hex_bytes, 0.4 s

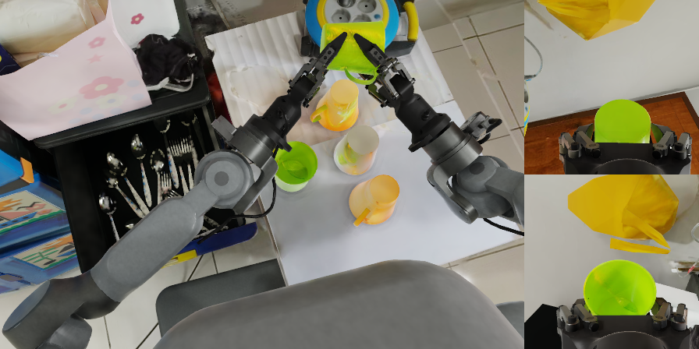R 146 713 426, -67 -19 72, 1 97 26, 81. L 123 712 428, 62 -21 75, -2 -97 -26, 84. Camera 982, 0 96 28, 100 0 0

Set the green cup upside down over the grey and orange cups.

7FF7F98008008008003568017FE8017FD7F87FC529
